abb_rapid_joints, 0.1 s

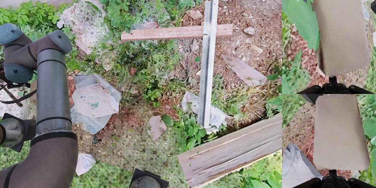R joints 133 -51 75 -97 -81 97, 358 186 172, -31 -9 -95, 77 56 -31, 0. L joints 90 -83 143 -130 -121 -112, 261 380 116, -30 -50 -81, -79 -34 50, 0. Camera 405 -364 955, 1 18 -98, 33 -93 -17
T_ROB_R: MoveAbsJ [132.6,-50.7,74.8,-97.4,-81.0,96.9], vmax, fine, tool0;
T_ROB_R: g_MoveTo 0.0;
T_ROB_L: MoveAbsJ [90.5,-83.1,143.2,-130.0,-120.6,-112.4], vmax, fine, tool0;
T_ROB_L: g_MoveTo 0.1;

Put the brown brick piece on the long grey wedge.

T_ROB_R: MoveAbsJ [126.1,-67.5,93.0,-103.7,-74.8,105.2], vmax, fine, tool0;
T_ROB_L: MoveAbsJ [76.4,-91.7,131.2,-109.5,-116.1,-112.0], vmax, fine, tool0;
T_ROB_L: g_MoveTo 0.2;
